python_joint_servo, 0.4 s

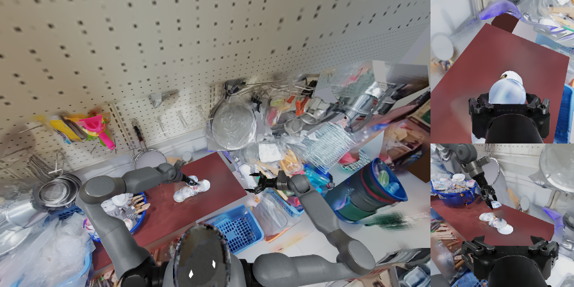R joints -2 8 -38 99 61 -15 -55, 480 -239 255, 34 80 -50, 92 -39 0, 102. L joints 128 52 -68 -96 -122 28 1, 565 96 134, 33 -40 -86, -62 -78 12, 82. Camera -86 -19 1245, 66 -3 -75, -3 -100 2
right.servo_j([-0.036, 0.146, -0.662, 1.723, 1.059, -0.269, -0.958])
right.gripper.move(0.102)
left.servo_j([2.227, 0.916, -1.179, -1.672, -2.128, 0.492, 0.011])
left.gripper.move(0.082)

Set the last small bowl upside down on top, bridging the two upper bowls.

right.servo_j([-0.040, 0.140, -0.664, 1.713, 1.061, -0.260, -0.963])
left.servo_j([2.298, 1.019, -1.125, -1.673, -2.105, 0.403, -0.094])
left.gripper.move(0.064)
